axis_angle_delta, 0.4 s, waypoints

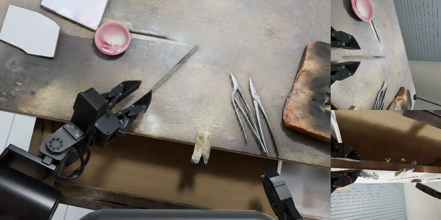R 196 -223 2, 89 37 -28, 28 4 96, 20. L 354 81 49, 67 -53 -52, -62 -79 0, 28. Camera 157 8 821, 20 2 -98, 10 -100 0

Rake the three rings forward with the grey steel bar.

right position: -0.1 0.2 -1.2; rotation: -0.71 -0.56 0.43 4.4; gripper: 1.9
left position: 0.0 -0.8 -1.1; rotation: 0.42 0.30 -0.86 1.0
